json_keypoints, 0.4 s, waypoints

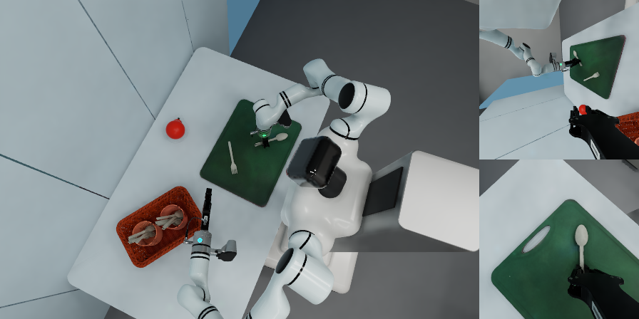R 224 -227 17, -5 -5 -100, -66 75 0, 11. L 312 110 259, 33 -90 -30, 7 34 -94, 28. Camera 138 242 1312, 11 -26 -96, -92 -39 0
{"right": {"points": [229.6, -220.6, 136.7, 233.8, -238.5, 17.1, 213.3, -214.9, 17.0]}, "left": {"points": [272.2, 217.5, 294.7, 313.2, 117.9, 236.7, 310.0, 101.9, 281.4]}}

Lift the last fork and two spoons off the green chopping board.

{"right": {"points": [229.5, -220.6, 135.3, 229.7, -234.3, 15.7, 216.6, -219.2, 15.6]}, "left": {"points": [272.2, 217.5, 294.7, 313.2, 118.0, 236.4, 309.9, 101.7, 281.7]}}
